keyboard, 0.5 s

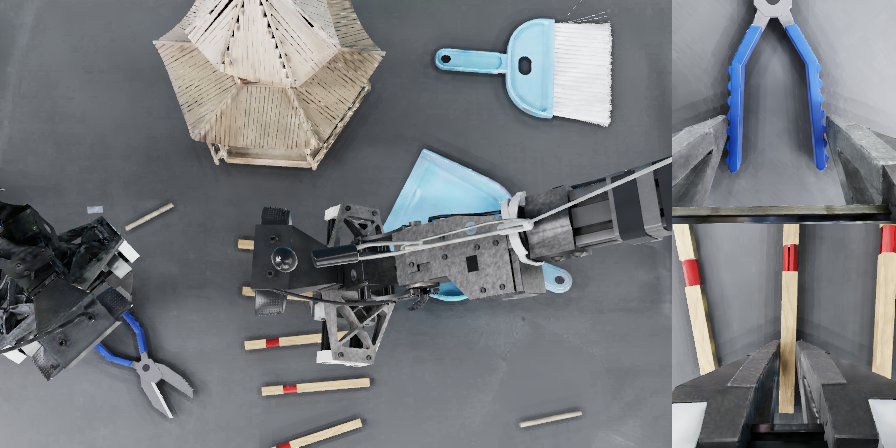R -27 795 148, -44 90 2, 5 0 100, 7. L -252 791 122, 24 94 -25, -72 0 -70, 52. Camera 809, -1 96 27, 100 1 0

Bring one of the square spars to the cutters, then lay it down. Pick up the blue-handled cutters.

R> r7 s1 x7 L> d1 r9 k1 x5
